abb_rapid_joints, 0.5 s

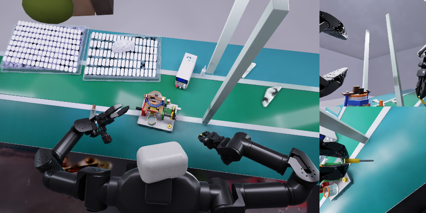R joints -144 -81 166 -142 85 -38 29, 314 -239 170, 38 22 -90, -62 78 -6, 13. L joints -18 65 -45 -85 -52 -36 62, 426 207 317, 45 -80 39, 23 -32 -92, 75. Camera 49 -5 1389, 34 2 -94, 5 -100 0
T_ROB_R: MoveAbsJ [-143.5,-80.6,165.7,-142.1,84.7,-38.1,29.2], vmax, fine, tool0;
T_ROB_R: g_MoveTo 12.6;
T_ROB_L: MoveAbsJ [-17.6,65.4,-44.9,-85.2,-52.2,-36.4,62.0], vmax, fine, tool0;
T_ROB_L: g_MoveTo 75.3;

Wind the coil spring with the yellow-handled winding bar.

T_ROB_R: MoveAbsJ [-139.3,-73.6,162.1,-138.5,77.1,-30.9,29.5], vmax, fine, tool0;
T_ROB_R: g_MoveTo 0.0;
T_ROB_L: g_MoveTo 75.6;
